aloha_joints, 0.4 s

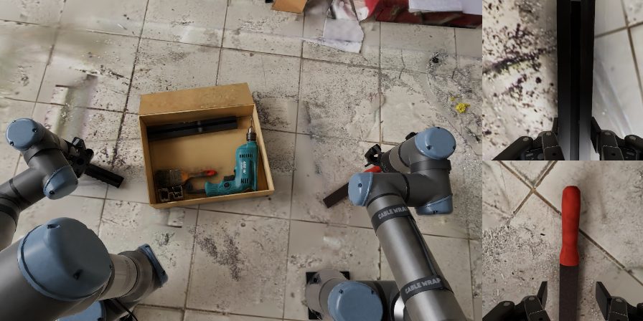R joints -92 -83 -132 -56 90 56, 365 -473 95, 0 0 -100, -84 -54 0, 60. L joints -55 -96 -133 -41 90 148, 406 453 23, 0 1 -100, -92 39 0, 39. Camera 151 2 1069, 25 -6 -97, -1 -100 6
[-0.962, -1.674, -2.320, -0.713, 1.574, 2.580, 0.44, -1.597, -1.442, -2.300, -0.972, 1.569, 0.978, 0.69]

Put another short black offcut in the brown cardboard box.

[-0.962, -1.632, -2.298, -0.782, 1.573, 2.579, 0.00, -1.597, -1.442, -2.300, -0.972, 1.569, 0.978, 0.68]
